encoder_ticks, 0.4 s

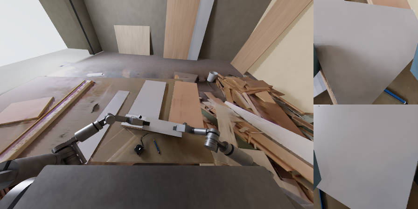R joints 119 -75 33 103 19 -67 -112, 431 -183 103, 49 42 -76, 3 -88 -46, 81. L joints -115 -80 139 -85 -55 47 -7, 487 90 109, 23 -78 -58, -56 -59 58, 82. Torso joints 40. Base. Camera 74 0 740, 71 -1 -71, 0 -100 1
3397,1193,2424,3216,2261,1284,770,81,745,1132,3632,1087,1425,2582,1966,82,40,0,0,2048

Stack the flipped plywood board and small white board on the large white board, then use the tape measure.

3474,1033,2390,3036,2242,1301,777,81,715,1223,3545,1144,1239,2618,2137,81,40,0,0,2048
